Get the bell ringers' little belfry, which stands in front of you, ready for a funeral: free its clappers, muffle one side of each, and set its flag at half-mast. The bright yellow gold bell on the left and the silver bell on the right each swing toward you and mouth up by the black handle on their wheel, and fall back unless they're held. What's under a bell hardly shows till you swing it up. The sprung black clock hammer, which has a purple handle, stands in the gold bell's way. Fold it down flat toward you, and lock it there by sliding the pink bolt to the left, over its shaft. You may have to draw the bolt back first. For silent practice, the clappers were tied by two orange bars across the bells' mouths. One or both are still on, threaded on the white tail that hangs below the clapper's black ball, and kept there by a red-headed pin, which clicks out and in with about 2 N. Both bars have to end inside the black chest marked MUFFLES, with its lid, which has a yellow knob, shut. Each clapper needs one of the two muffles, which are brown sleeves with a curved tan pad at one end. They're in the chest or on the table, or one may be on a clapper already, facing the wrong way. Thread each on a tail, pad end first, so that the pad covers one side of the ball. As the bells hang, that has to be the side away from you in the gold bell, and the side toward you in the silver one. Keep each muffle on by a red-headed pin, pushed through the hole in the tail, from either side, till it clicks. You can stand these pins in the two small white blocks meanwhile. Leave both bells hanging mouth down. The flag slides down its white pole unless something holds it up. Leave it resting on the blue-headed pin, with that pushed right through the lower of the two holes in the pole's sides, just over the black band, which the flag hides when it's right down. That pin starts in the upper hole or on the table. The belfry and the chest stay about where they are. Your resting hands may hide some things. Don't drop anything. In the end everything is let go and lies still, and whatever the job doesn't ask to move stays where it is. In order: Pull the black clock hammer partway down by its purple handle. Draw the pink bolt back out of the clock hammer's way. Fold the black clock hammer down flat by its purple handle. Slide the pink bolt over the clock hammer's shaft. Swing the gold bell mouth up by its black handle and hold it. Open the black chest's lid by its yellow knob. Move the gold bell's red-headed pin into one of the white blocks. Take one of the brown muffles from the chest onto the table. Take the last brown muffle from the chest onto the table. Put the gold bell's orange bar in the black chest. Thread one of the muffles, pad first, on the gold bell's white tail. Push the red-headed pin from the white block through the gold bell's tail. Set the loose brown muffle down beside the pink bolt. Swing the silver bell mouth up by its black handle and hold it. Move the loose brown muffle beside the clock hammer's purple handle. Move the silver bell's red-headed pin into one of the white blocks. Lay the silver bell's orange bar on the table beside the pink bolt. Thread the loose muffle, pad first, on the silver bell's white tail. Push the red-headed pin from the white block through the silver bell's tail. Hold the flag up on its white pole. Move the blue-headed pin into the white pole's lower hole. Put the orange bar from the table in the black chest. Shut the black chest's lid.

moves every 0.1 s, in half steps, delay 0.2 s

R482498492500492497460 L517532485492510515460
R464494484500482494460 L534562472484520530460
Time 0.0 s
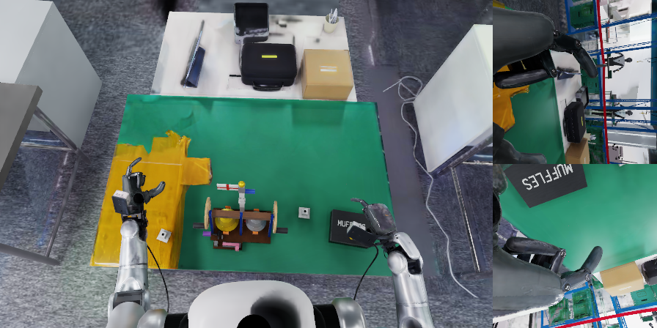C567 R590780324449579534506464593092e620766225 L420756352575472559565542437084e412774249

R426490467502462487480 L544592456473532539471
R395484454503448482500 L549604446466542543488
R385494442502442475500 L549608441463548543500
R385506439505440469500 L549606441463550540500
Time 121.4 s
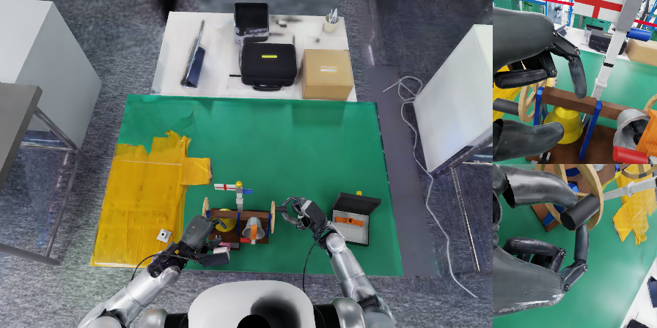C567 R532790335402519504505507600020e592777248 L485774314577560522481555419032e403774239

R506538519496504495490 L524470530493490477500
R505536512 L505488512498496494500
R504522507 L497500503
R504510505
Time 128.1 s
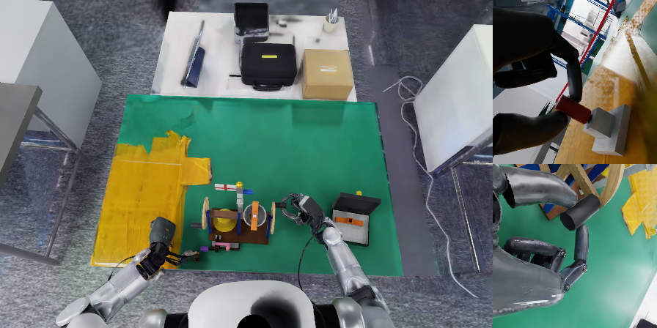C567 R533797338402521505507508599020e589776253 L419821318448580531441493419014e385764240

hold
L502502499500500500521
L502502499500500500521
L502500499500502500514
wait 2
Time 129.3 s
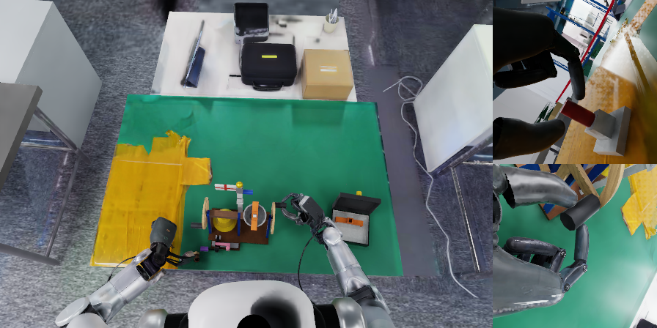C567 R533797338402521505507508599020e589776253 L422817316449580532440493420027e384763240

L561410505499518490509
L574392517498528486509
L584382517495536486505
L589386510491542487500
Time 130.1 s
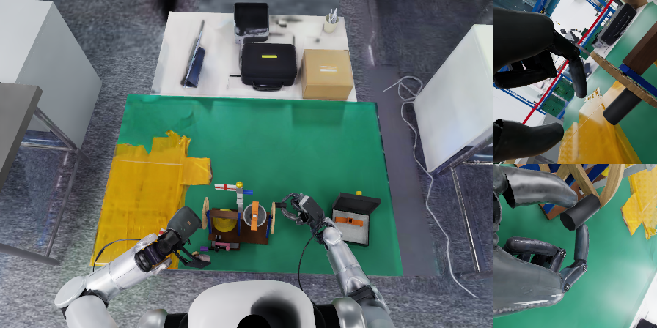C567 R533797338402521505507508599020e589776253 L458780315481592535408497460034e390755262

L631434507492544488500
L633438506495542488500
L638456506493540492500
L638472509493536498500
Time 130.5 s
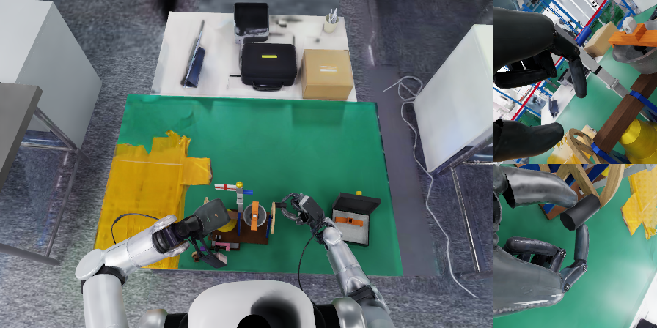C567 R533797338402521505507508599020e589776253 L481769316498595532401502487034e403749276

L617502517493526504500
L592524526491516508500
L547520517495506507500
L515502505
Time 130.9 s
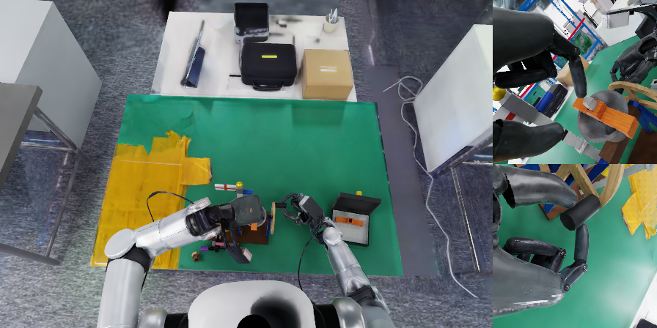C567 R533797338402521505507508599020e589776253 L505769319502597526400501507034e420744286

hold
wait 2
L498512507
L496526514
L495536515
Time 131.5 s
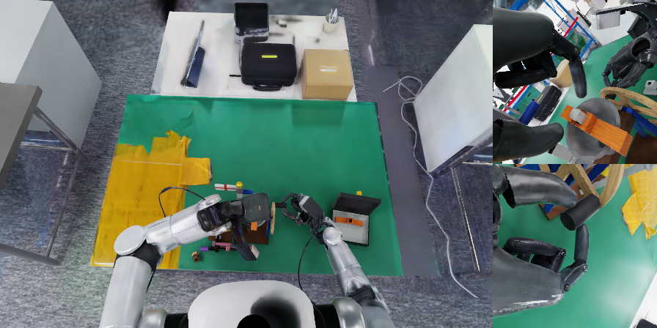C567 R533797338402521505507508599020e589776253 L507770320502596526400500507034e424742287

L496538511
L498534507
L500530506
L501516502
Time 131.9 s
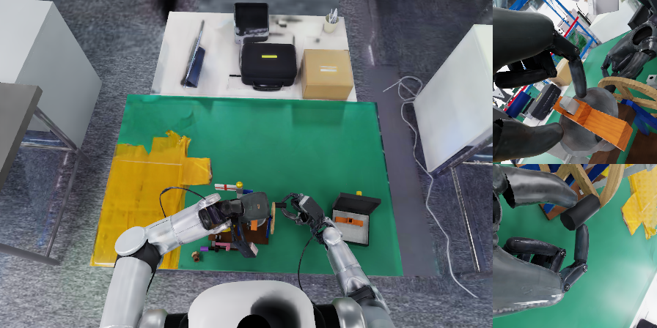C567 R533797338402521505507508599020e589776253 L506777323502596527400500507034e425744287

L502506499
L502502499497502500464
L500502497497502500464
L499500498498500501485
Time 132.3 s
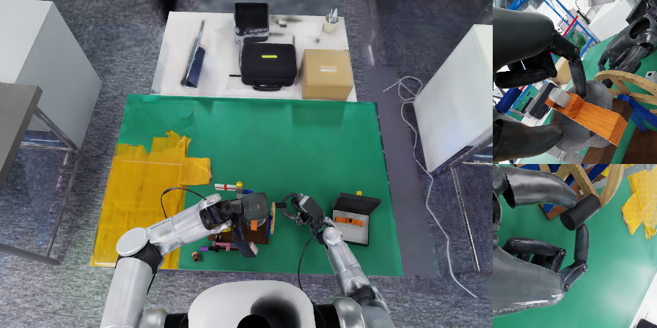C567 R533797338402521505507508599020e589776253 L506779323502597526400500508018e425744286

L499500498500500500486
L500500500500500500486
hold
hold
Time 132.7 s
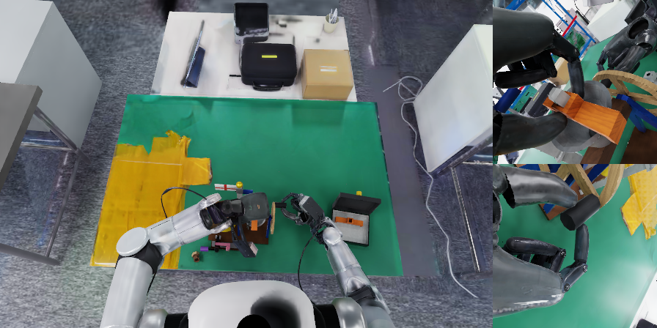C567 R533797338402521505507508599020e589776253 L506779323502597526400500508017e425744286

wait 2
L499492496
L499482493
L499474493
L499470493
L499462493
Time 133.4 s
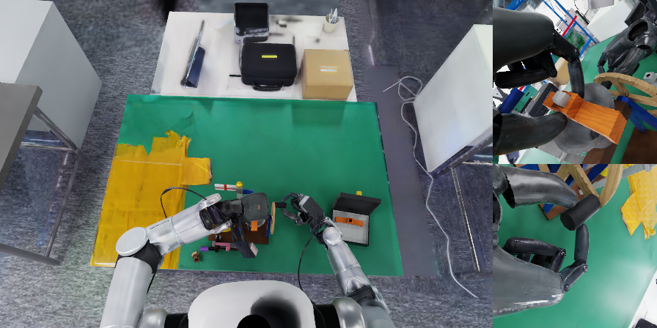C567 R533797338402521505507508599020e589776253 L506776322501597525400499508017e425743287

L499458493
L488458484499500496490
L478462472499500493490e462494499
L445500458497496487490e422522475
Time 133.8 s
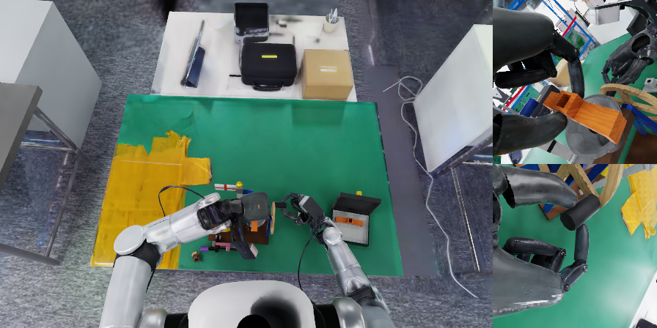C567 R533797338402521505507508599020e589776253 L505768318503597524400501508017e419743286

L414534448493496483490
L408580453486494491490
L417602464484492500490
L444620461480494507490
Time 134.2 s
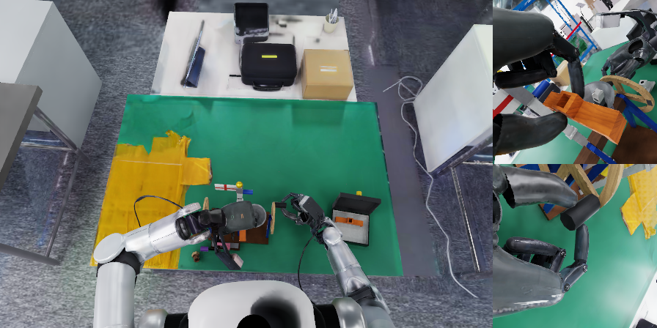C567 R533797338402521505507508599020e589776253 L492773311511597521401510506017e408748280

L466626458477496510490
L500624455478500511490
L524618455482504510490
L560606453488508508490
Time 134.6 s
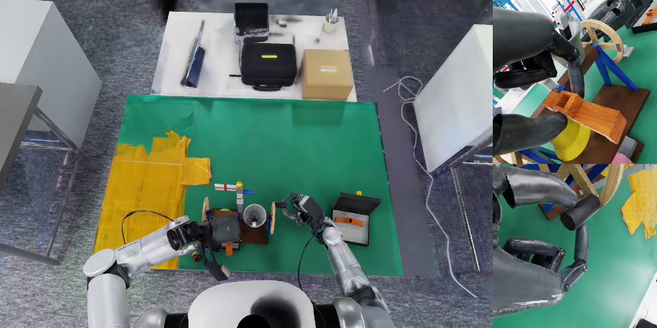C567 R533797338402521505507508599020e589776253 L484798303504600507400504502017e404756272

L581598456490508506490
L564572467494506502490e577540478
L535554482e548532473
L513530491
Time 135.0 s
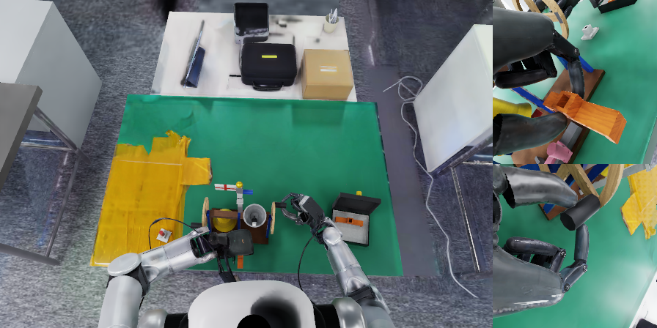C567 R533797338402521505507508599020e589776253 L496817296500600502400499507017e415762270

L505508496
hold
hold
L501512507497494503490
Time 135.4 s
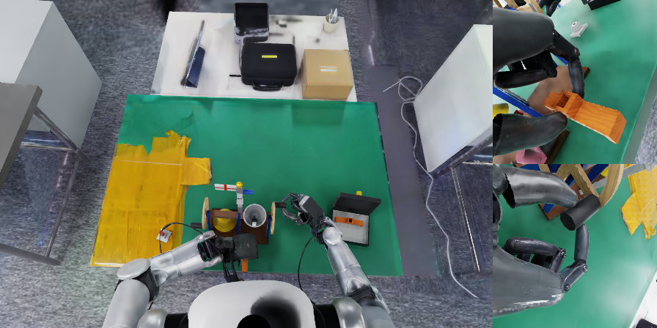C567 R533797338402521505507508599020e589776253 L498822295499600500400499506017e421766267

L502526514495488504490
L501532513497488503490
L501532507498490501490
L500528503
L502522499
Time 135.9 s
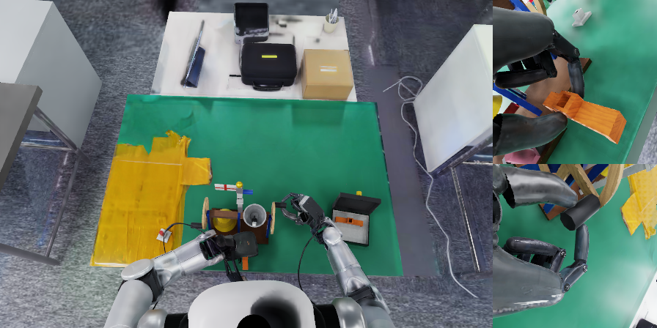C567 R533797338402521505507508599020e589776253 L498827298498600499400498499017e423766267

L502512499e511510488
L500504497e506508489
hold
hold
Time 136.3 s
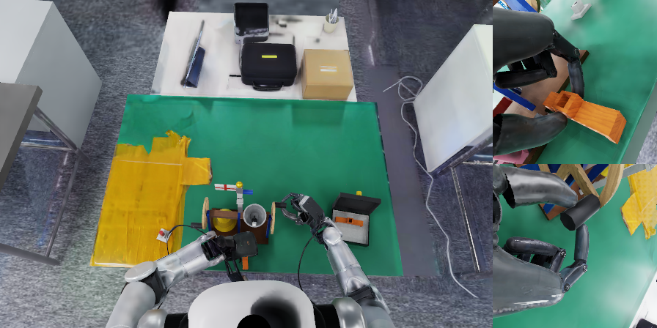C567 R533797338402521505507508599020e589776253 L498830298498600499400497499017e425767265

hold
L502500499498500501523
L500502500498500501523
L500500500500500500516
hold
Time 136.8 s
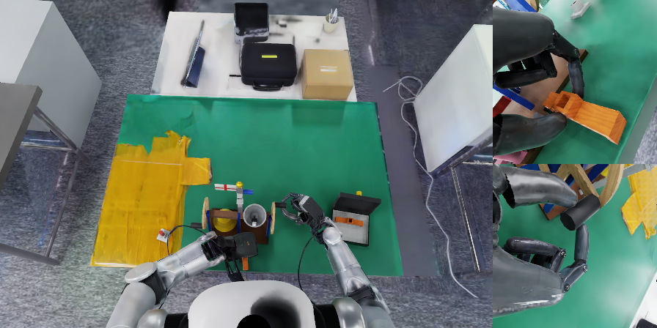C567 R533797338402521505507508599020e589776253 L498830297497600498400497499031e425768265

hold
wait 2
L501482502
L501466502
L491448502502500496500
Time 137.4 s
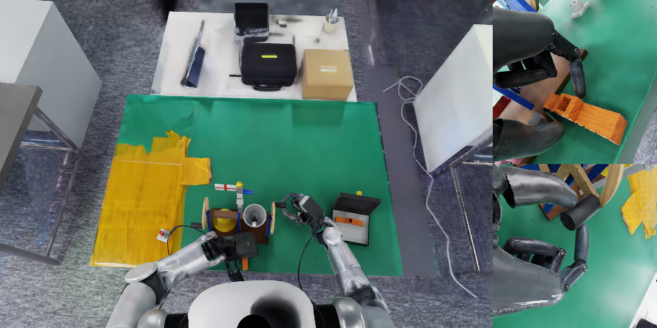C567 R533797338402521505507508599020e589776253 L498829297497600498400497499032e424768265

L479438500502502493500
L438436493507502486505
L406436487510502478505
L375464482518494484500
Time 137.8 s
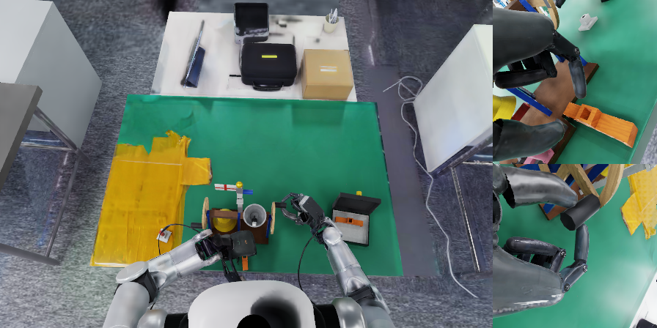C567 R533797338402521505507508599020e589776253 L491814296506600501400506500034e410766261

L368484483527486495500
L371520478529470509500
L377546475529456517500
L404558473520462520500
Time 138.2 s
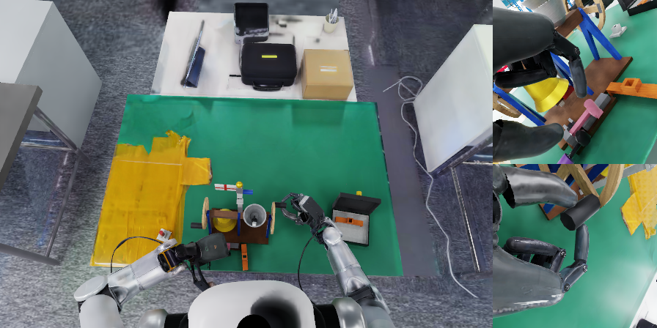C567 R533797338402521505507508599020e589776253 L468812295507598521401509490035e391763251

L431556479514470519500e478494460
L469532490508484512500e492496488
L491512492
hold
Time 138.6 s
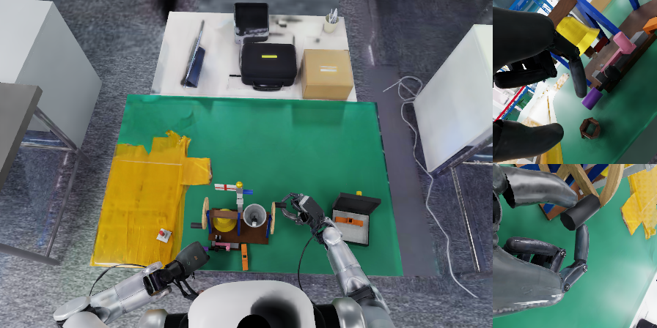C567 R533797338402521505507508599020e589776253 L453821291489594532405500469035e383762240

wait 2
L498514507500498500500
L496526511500496500500
L498534513500496500496
L498536510
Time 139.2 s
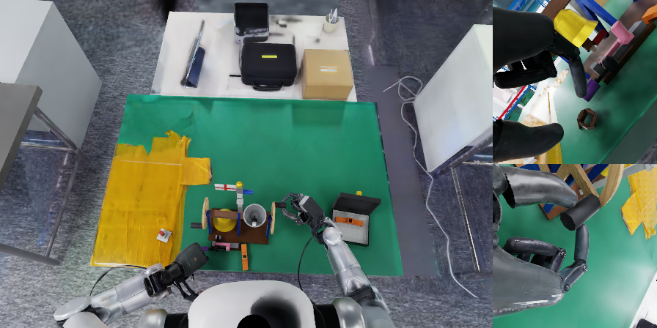C567 R533797338402521505507508599020e589776253 L452825293488594532406500467035e384762241

L498532507
L500526506
L500514503
hold
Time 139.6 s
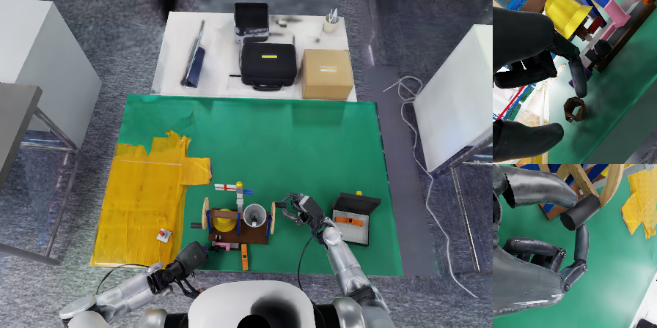C567 R533797338402521505507508599020e589776253 L452830295488594532406499466034e385764241

L501500502500500500467
L500500500500500500467
L500500500500500500484
L500500500500500500484
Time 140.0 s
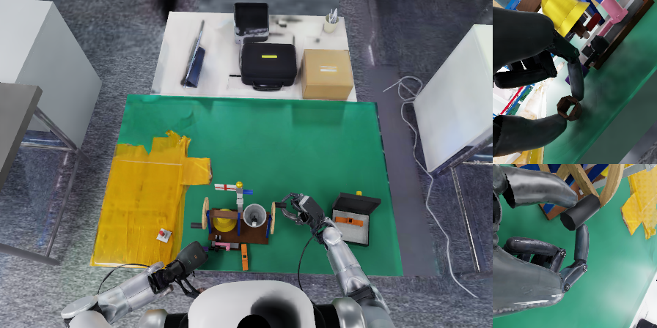C567 R533797338402521505507508599020e589776253 L452831295488594532406499466020e386764241

L500500500500500500484
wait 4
L500484500
L500468500
L510444505499502496490
L519428507498506491490
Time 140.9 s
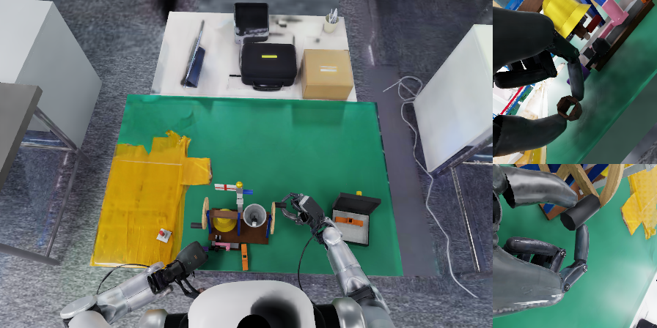C567 R533797338402521505507508599020e589776253 L452828294488594532406499466020e385763242

L543408515493514483490
L561396518489520478490
L569388530488524481490
L569386533487526485490
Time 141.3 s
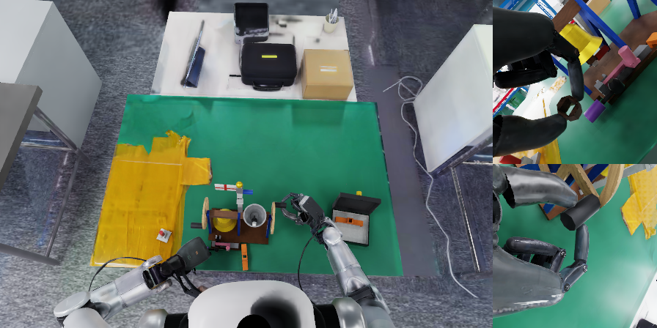C567 R533797338402521505507508599020e589776253 L462808296503597524403508477020e385760249

L570384537491526492490
L573384534492524499490
L583390531494522502490
L590396533500518506490
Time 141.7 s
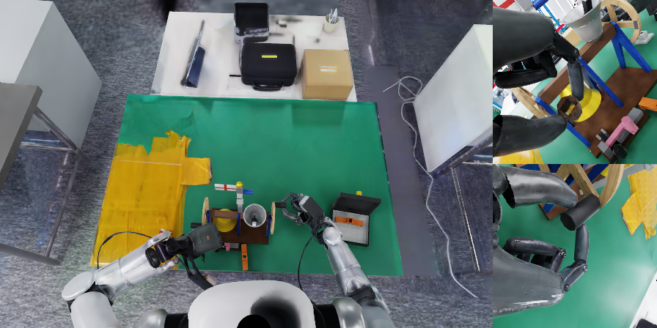C567 R533797338402521505507508599020e589776253 L474789300509599513401510492020e392756262

L602410528502514509490
L612420524502510509490
L606442521502506509490
L599458522502504509490e600448550
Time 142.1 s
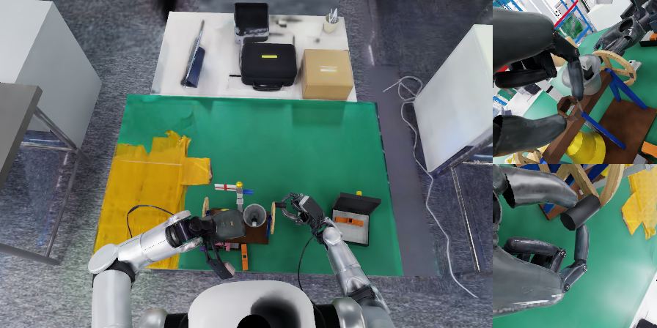C567 R533797338402521505507508599020e589776253 L496770307503599511400503501020e412749280

L558488518501502507490e555462529
L522508518
L502514509
L501504502
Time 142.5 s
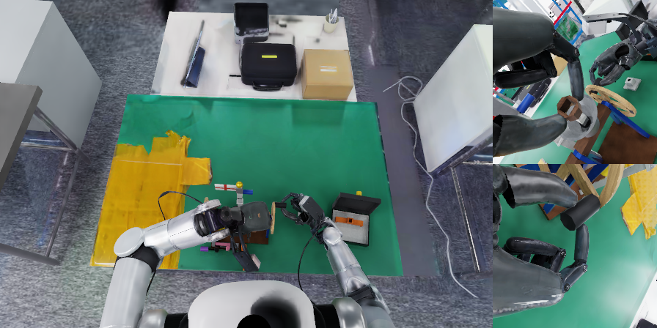C567 R533797338402521505507508599020e589776253 L506768310499599512400499502020e424744287

hold
hold
L501508504500500497490
L502516509
L498522510502500499490
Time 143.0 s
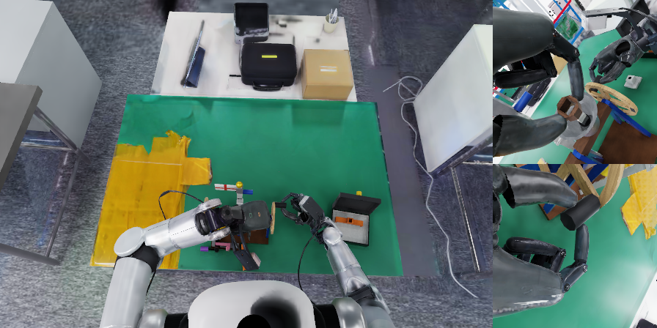C567 R533797338402521505507508599020e589776253 L506769311500599513400500503020e424744287

L498522510
L498520510
L499516508
L501514510497500500490
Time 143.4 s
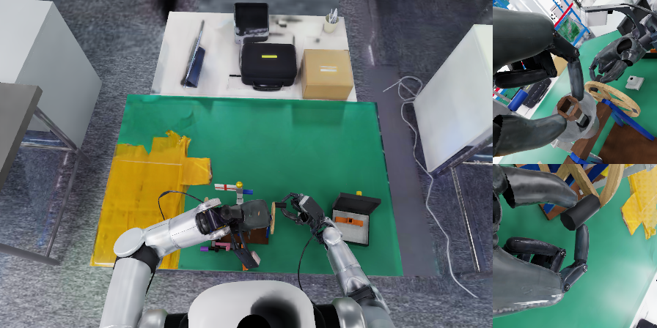C567 R533797338402521505507508599020e589776253 L506772313501599513400501503020e424744286

L501514510494500500490
L501514513494500500490
L502514514494500500490
L502516514
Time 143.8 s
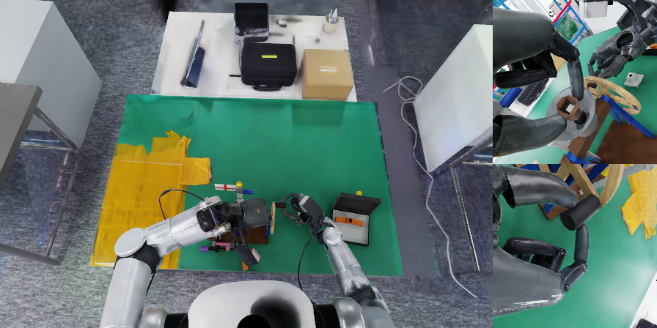C567 R533797338402521505507508599020e589776253 L506776315501600510400501503020e425744286

L502516514496500501490
L501516510
L501514510
L501508504
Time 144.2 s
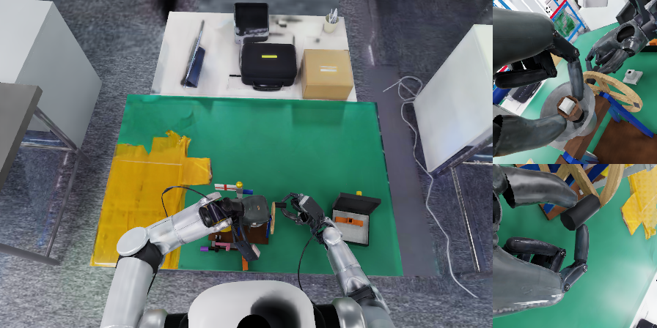C567 R533797338402521505507508599020e589776253 L506779318501600507400501502020e426744287

hold
hold
hold
L500500500500502500524
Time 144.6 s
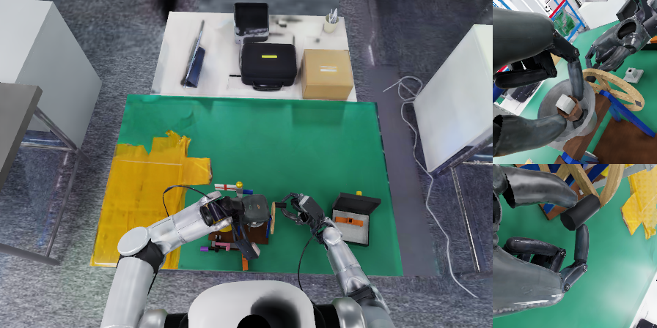C567 R533797338402521505507508599020e589776253 L506779318501600507400501503020e426744287

L500500500500502500524
L501500502502500499517
hold
hold
hold
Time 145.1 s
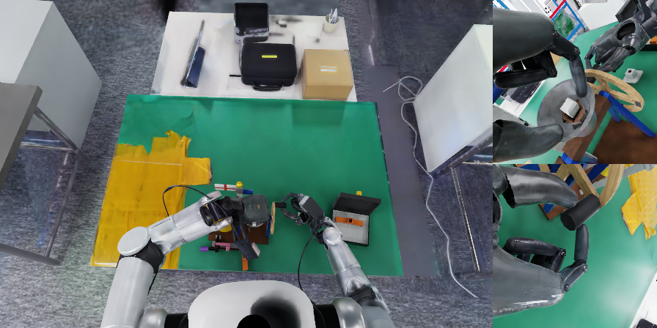C567 R533797338402521505507508599020e589776253 L506779318501600508400501503036e426743287

hold
L499484498
L497466497
L499444498
L499434498
L463452495511502498495
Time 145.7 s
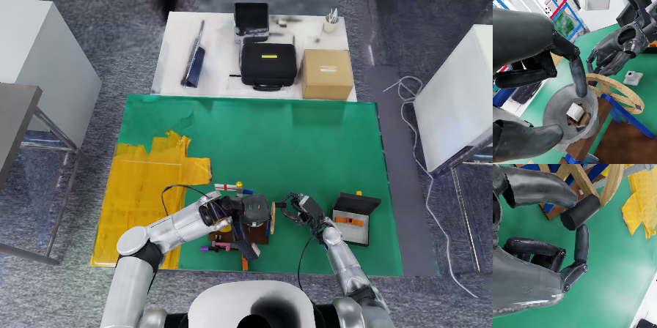C567 R533797338402521505507508599020e589776253 L506772317501600507400501503036e423742287

L427474490520504496495
L390512487520498496500
L375534485519494497500e366514450
L368554480510492502500e371508438
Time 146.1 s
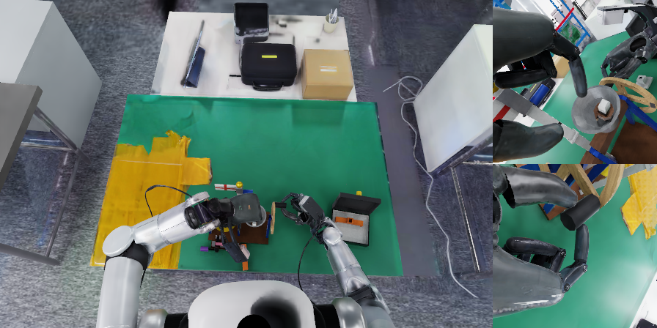C567 R533797338402521505507508599020e589776253 L494767316504598519400504505035e411741284

L370560479504490505500
L373568476501490504500
L374572475500490503500
L375576479498492501500
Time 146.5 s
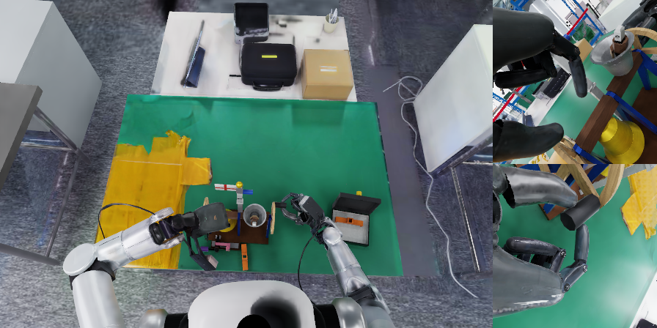C567 R533797338402521505507508599020e589776253 L468778312503597526400503499035e388743271

L376576484500492500500
L376580495504490502500
L378582504507490502500
L385588511510488505500
